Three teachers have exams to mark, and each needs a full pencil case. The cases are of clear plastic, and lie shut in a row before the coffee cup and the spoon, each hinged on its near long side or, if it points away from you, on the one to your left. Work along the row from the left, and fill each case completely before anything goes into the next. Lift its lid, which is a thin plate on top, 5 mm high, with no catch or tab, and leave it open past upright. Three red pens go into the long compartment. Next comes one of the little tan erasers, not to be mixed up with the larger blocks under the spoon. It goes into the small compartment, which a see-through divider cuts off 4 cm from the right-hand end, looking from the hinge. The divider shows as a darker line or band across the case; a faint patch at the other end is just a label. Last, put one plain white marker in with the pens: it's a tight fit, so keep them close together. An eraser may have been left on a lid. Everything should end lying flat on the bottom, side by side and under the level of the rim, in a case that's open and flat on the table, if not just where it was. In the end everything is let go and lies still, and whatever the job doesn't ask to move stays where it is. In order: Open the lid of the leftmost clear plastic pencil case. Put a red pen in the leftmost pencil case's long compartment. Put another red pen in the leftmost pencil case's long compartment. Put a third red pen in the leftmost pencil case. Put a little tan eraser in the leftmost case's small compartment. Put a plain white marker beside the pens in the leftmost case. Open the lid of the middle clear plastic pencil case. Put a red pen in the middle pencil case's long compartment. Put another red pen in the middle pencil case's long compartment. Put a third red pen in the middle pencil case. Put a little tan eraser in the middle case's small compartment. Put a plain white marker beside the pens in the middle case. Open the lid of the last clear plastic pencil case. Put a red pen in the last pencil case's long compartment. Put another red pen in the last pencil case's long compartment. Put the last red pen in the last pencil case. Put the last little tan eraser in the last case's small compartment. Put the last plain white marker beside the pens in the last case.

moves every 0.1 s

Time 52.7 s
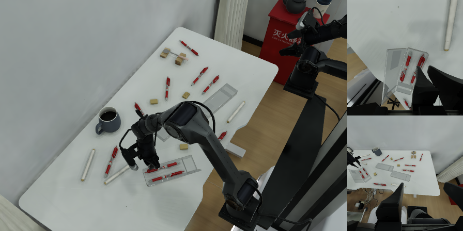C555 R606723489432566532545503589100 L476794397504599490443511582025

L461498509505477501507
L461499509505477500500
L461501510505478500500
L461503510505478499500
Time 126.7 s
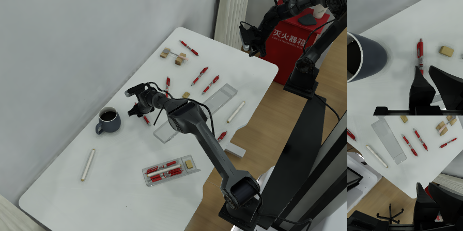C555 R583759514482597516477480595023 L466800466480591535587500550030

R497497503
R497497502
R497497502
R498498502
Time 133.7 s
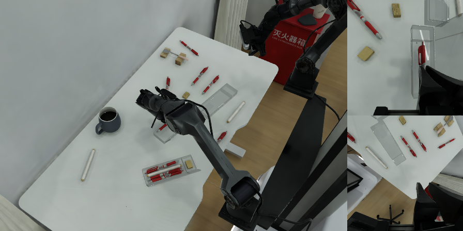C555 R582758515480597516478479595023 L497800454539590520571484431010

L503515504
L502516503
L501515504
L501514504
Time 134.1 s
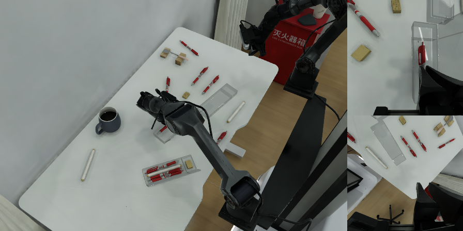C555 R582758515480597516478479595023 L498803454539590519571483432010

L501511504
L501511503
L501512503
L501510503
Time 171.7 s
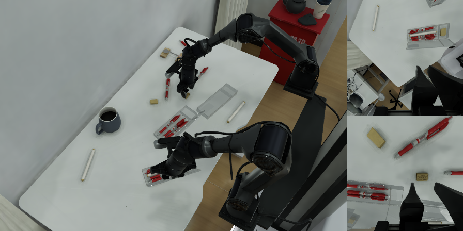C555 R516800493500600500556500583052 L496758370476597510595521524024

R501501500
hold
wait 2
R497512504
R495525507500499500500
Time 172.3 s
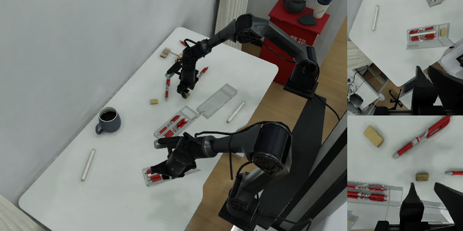C555 R516803494501600500557500582052 L496758370476597510595521524024

R494524507
R494516506
R493505504
R492500503
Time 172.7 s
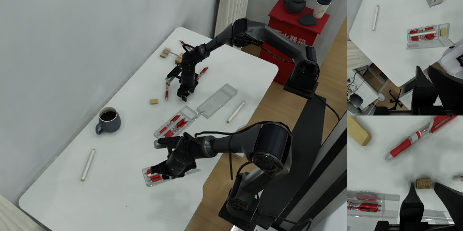C555 R517809495502600499557499582052 L496758370476597510595521524024

R493499502
R493499502
R494499502
R494499502
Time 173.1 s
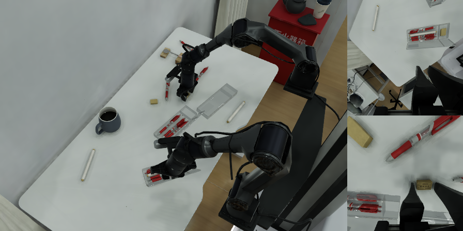C555 R516809495502600500557499582052 L496758370476597510595521524024

R495499501501499502469
R495499501501499502469
R496499501500499501482
R498499500500499500490
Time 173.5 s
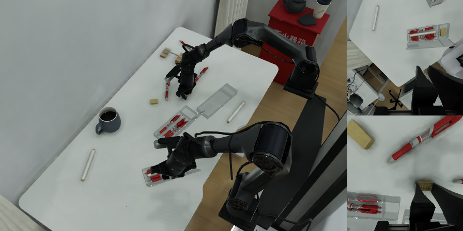C555 R515809496501600500556500583032 L496758370476597510595521524024

R498499500500499500490
R499499500500500500490
R501486494499498500490
R503474489499496499490
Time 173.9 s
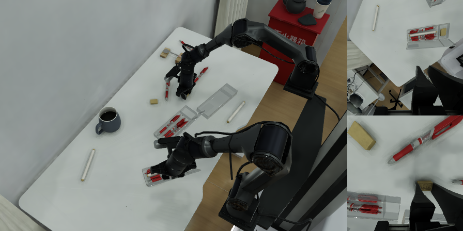C555 R515808496500600500555500583032 L496758370476597510595521524024

R503472485499488499490
R503475483498482498490
R503483480498477498490
R503488479497476498490
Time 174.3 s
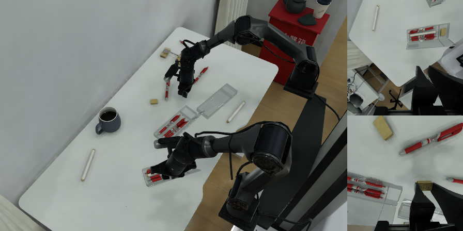C555 R515802493501600500538500593032 L496758370476597510595521524024

R503489479497476498490
R503490479497476498490
R502489480497476498490
R501489480497476499490
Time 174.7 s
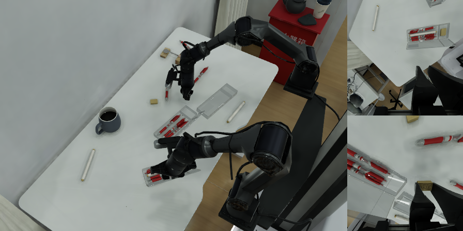C555 R516801488504600498515502599032 L496758370476597510595521524024

R499488480496476500490
R498488480496475500490
R499490479496475500490
R500492479496475500490
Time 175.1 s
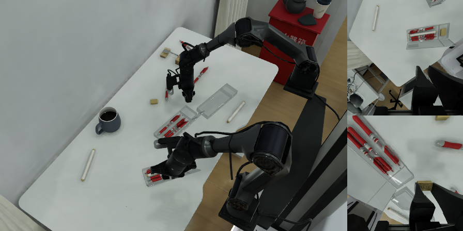C555 R517800483507600496484505598032 L496758370476597510595521524024

R501493479496476500490
R500493480495476500490
R500493480495476500490
R500493479495476500490
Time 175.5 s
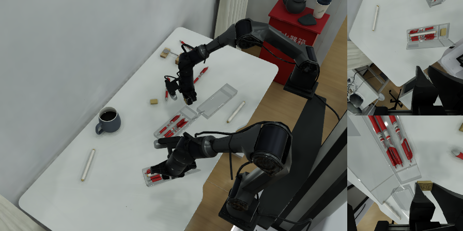C555 R517799479508599494461509592032 L496758370476597510595521524024

R501495479495476500490
R502497480496478499490
R502498483496483499490
R503500485496487499490
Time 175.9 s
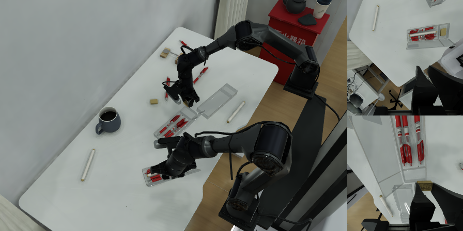C555 R516798475510599492438512578032 L496758370476597510595521524024

R503502486496488499490
R502503486497488499490
R502503485497488499490
R502502487497492499490
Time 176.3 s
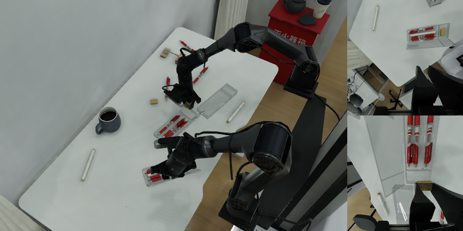C555 R517799473511599491430514570032 L496758370476597510595521524024

R502500490498496499490
R502499493
R502498493
R502498493
R502498493
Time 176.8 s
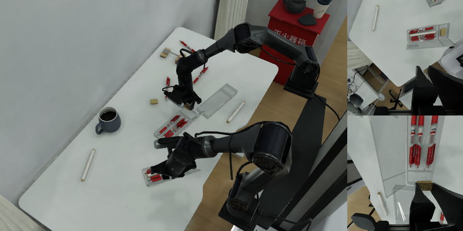C555 R517799471511599491428515567032 L496758370476597510595521524024

R501499494
R500499496
R500499498
hold
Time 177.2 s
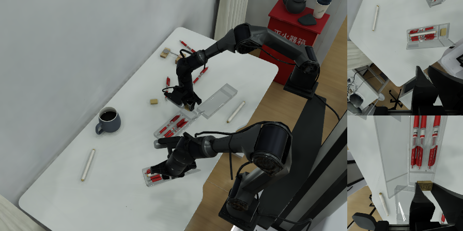C555 R517799470512599490428516567032 L496758370476597510595521524024

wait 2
R499507499
R498512498500500501490
R498514498
R497513498
R496512499
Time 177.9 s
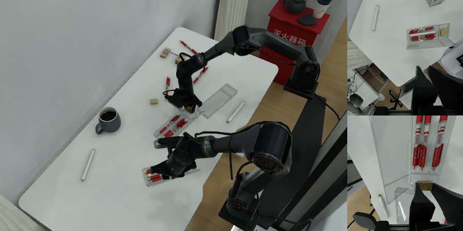C555 R518803469513599490428517567032 L496758370476597510595521524024

R496510499
R496510499
R496507499
R496507499
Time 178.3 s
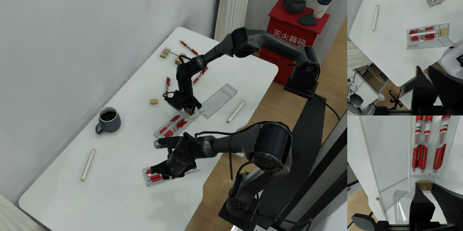C555 R518806469513599490428516567032 L496758370476597510595521524024

R496508499
R496506500
R497504500
R496502500
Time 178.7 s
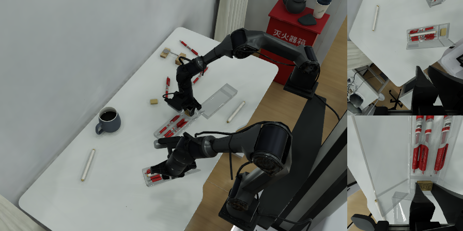C555 R517807469512599490427516567032 L496758370476597510595521524024

R496502500
R497502500
R497502500
R498501500
hold
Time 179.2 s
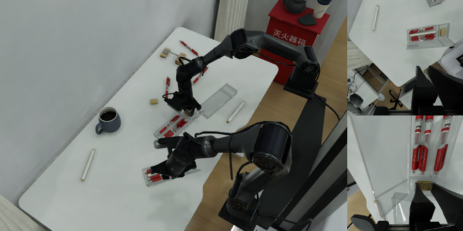C555 R517807469512599490427516567032 L496758370476597510595521524024

hold
hold
hold
hold
hold
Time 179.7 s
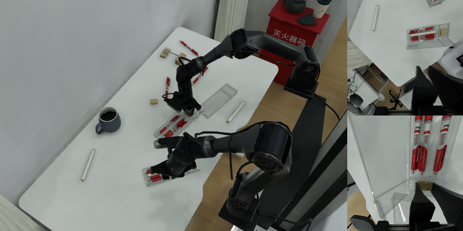C555 R517807469512599490427515567032 L496758370476597510595521524024

R500500500500501500514 L493500502502493499500
R500500500500500500506 L486499505505486498500
R501495502 L479501507507480497500
R502490504 L476504508508477496500
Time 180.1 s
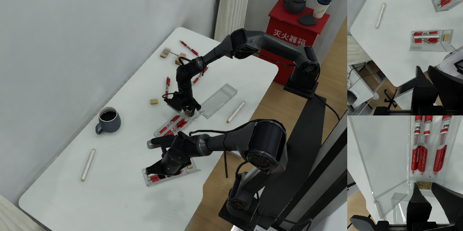C555 R517807469512599490427515567038 L491758371476597511591518537024

R501482504 L476507509508475496500
R499474505 L475509510509475496500
R504468509501502500500 L474510510509475497500
R510465512502503500500 L474511510509475497500
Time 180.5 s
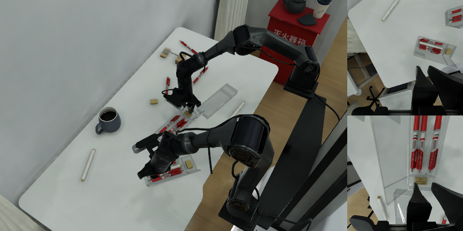C555 R516800469510599489427514567038 L483761374477597512579511560024

R519467518503505501500 L474511510509475497500
R525471523504507502500 L474511509509475497500
R527475527505508503500 L474510509509475497500
R526477529505509504500 L474510509509475496500
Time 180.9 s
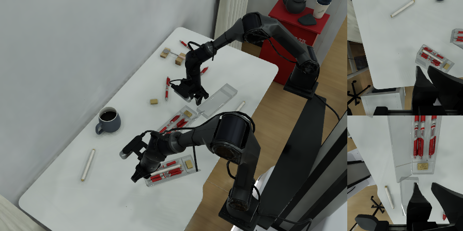C555 R525791474508599492432512572038 L475764376477596514561503579024

R527478529505509504500 L474511510509475496500
R528478529505508504500 L474511510508475496500
R528479529505508505500 L474511509508475496500
R529479528506508505500 L474511509508474496500
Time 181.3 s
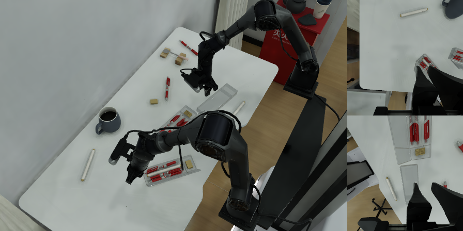C555 R533785480504600495437507578038 L468767379477596515541495591024

R529479528505508505500 L475511509509475496500
R529479528505508504500 L475511509509475495500
R529479528505508504500 L475512509509475495500
R529480528505509505500 L476512509509475495500
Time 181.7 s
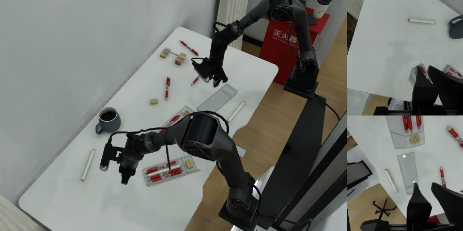C555 R543778488499600499444500583038 L459770382476596518515486598024

R530482528505509505500 L477514508508475494500
R531483529505509505500 L477515508508475494500
R532484529505508505500 L477516508508475494500
R532486529504508505500 L478517509509475494500
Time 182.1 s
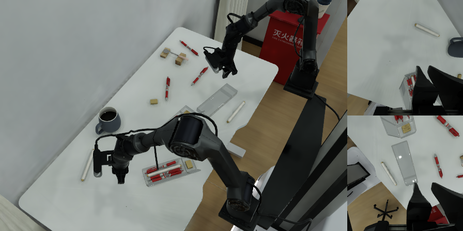C555 R554771497494600505454493589038 L450775385476595519485477596024

R532486528504508505500 L478517509509476494500
R532487528504508505500 L477517508509476493500
R533487527504508506500 L477517508508476493500
R533487527504508506500 L478516508508475493500
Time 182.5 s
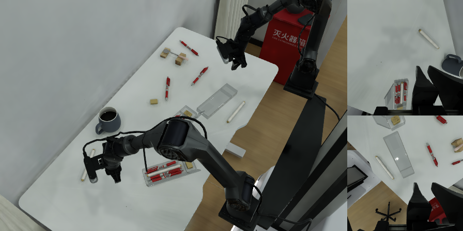C555 R564767505488599509465488593038 L441781388476595521460471587024

R533486526504507505500 L478516508508475493500
R532486525504507505500 L478517508508476493500
R532487521503506504500 L478517508509476493500
R532488517503506504500 L478517508509476493500
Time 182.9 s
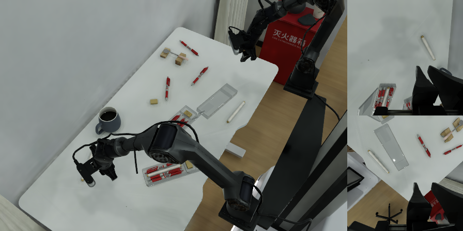C555 R574762513484598514472482594038 L433786391476595522437468571024

R530488513502505503500 L478517508509476493500
R528488510502505503500 L478516509508476493500
R519493506501503502500 L478516509508477493500
R513498501 L479517508508477493500
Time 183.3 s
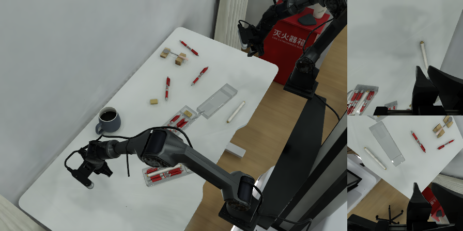C555 R581759516480597517477479595038 L425791394476594524419467549024

R508500499 L488512505505485494500
R506500499 L490512505504487495500
R505501499 L490511506504488495500
R505501499 L489512506504488496500
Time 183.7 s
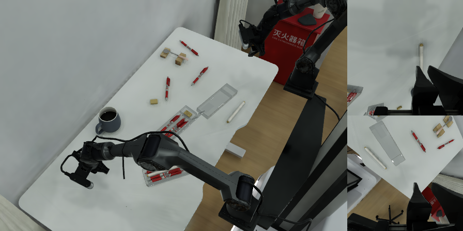C555 R582759516480597517478479595038 L420795396476594525412468534024

R504501499 L494509504503492496500
R503500500 L496508504502493497500
L496507504502494497500
L495507504502494497500
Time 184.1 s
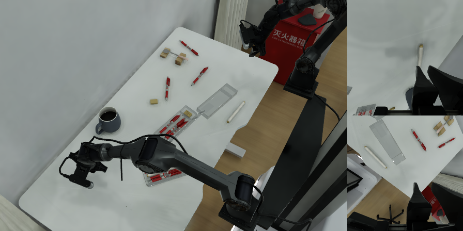C555 R583759516481597516478479595038 L417797397476593526408469526024

L496508503502494497500
L497508503502494497500
L497508503502494497500
L498507503501496498500
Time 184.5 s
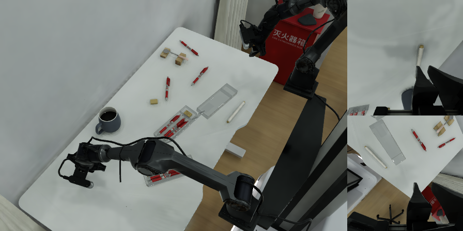C555 R583759516481597516478479595038 L416799398476593526406471519024

L500504502
L501503501
L502502501
L502502501
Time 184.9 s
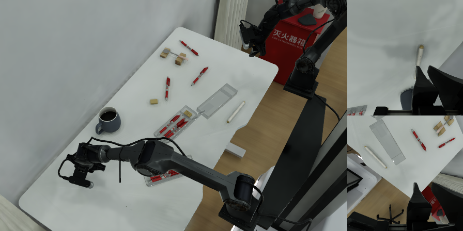C555 R583759516481597516478479595038 L415799398476593526406471518024

L502503501
L502502500
hold
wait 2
L497513505
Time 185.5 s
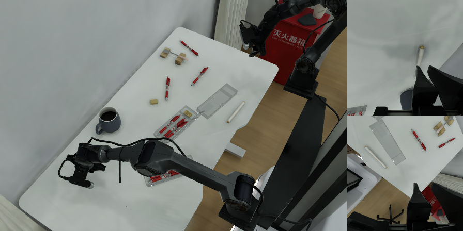C555 R583759516481597516478479595038 L415800398476593526406471518024

L494526509
L495526510
L499519509
L500508507
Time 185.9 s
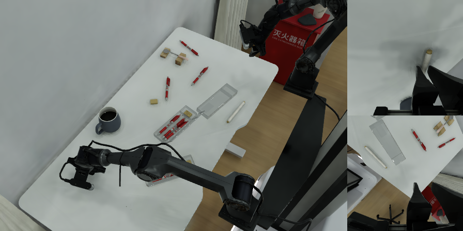C555 R583759516481597516478479595038 L414808399477594526406472517024

L499501505
L499502505
L500503504
L500503504
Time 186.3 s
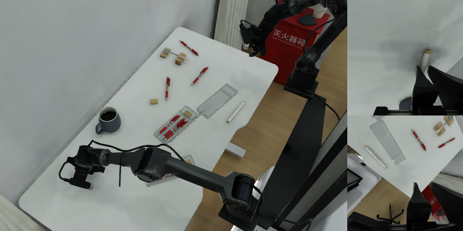C555 R583759516481597516478479595038 L413808400476594526406471517024

L501504504
L502504503500500499492
L503503503500500499492
L503503503
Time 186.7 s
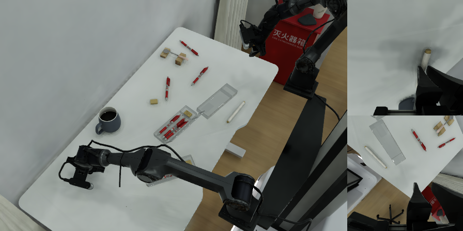C555 R583759516481597516478479595038 L413808400476594526406472517017

L502503503
L502503503
L502502502
L502502501500501500494
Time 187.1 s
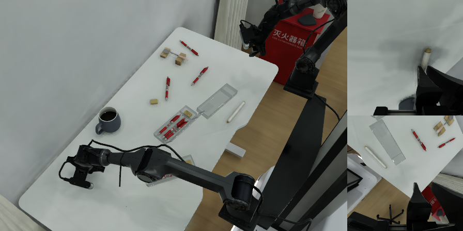C555 R583759516481597516478479595038 L413808401476594526406471517015

L502502501500501500494
L501502500
hold
hold
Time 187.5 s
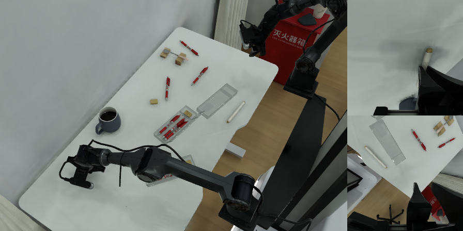C555 R583759516481597516478479595038 L413808401477594526406472517012

hold
L500501500500500500489
L500501500500500500489
L500501500500500500490
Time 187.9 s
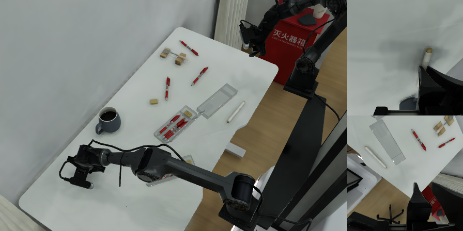C555 R583759516481597516478480595038 L413808401476594526406471518011

L500501500500500500490
L500501500500500500490
L504489498
L509477495
L519474502498503498490
L522470512498505498490
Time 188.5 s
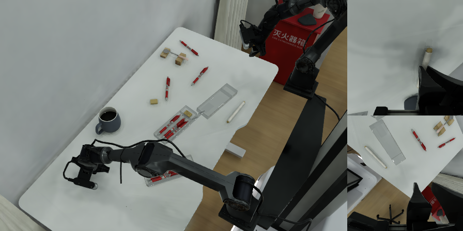C555 R583759516481597516478480595038 L418807399480595524405476519011

L524471521498506499490
L526474524497506498490
L527478523496506498490
L528480522496506497490
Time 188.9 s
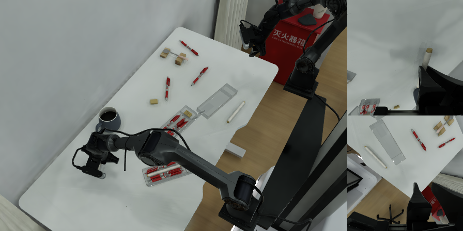C555 R583759516481597516478480595038 L430802408487597522406481529011

L530481521496506497490
L530481521497506497490
L531481520497506496490
L531481520497506495490
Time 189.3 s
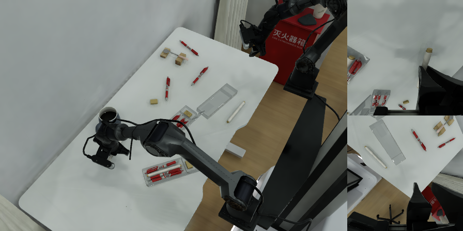C555 R583759516481597516478480595038 L440800414493598519408486536011

L531482520497505495490
L532482520497505495490
L532483521497506495490
L532484521497506495490
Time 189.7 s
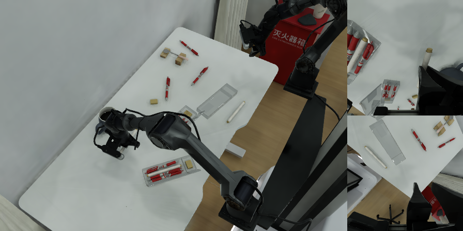C555 R583759516481597516478480595038 L453797422502599516411495545011

L533486521497506495490
L533487521497505495490
L534490520497506495490
L534491520497506494490
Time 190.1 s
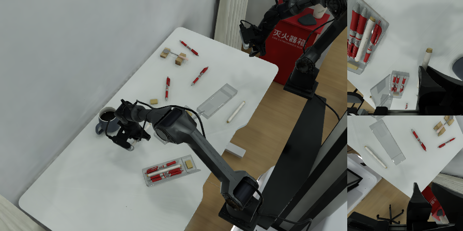C555 R583759516481597516478480595038 L465797430509599512415502552011

L534491520497506494490
L533491520497505494490
L533492522498505494490
L534493523498505494490
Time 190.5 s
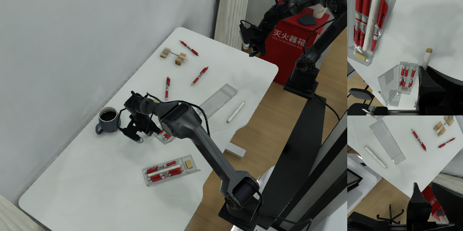C555 R583759516481597516478480595038 L477797436516598507420509559011

L534493523499505493490
L532493521499505494490
L521492515499503495490
L517493513499502496490
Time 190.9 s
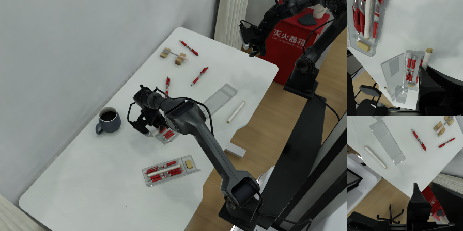C555 R583759516481597516478480595038 L487797442523597504425515565011

L515494511500501496490
L515495511500501496490
L511494510
L509494509500500498490
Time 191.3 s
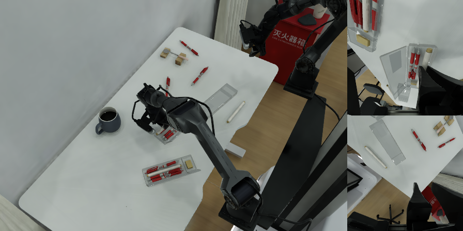C555 R583759516481597516478480595038 L492798445526597503427518566011

L507493507500500498490
L506494507
L506494507500500498490
L506494507
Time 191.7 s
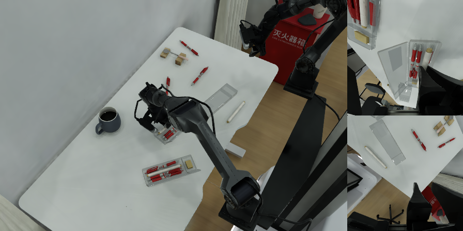C555 R583759516481597516478480595038 L494799446527596502429519567011

L507494507500500498490
L505493505
L502492504
L500491503
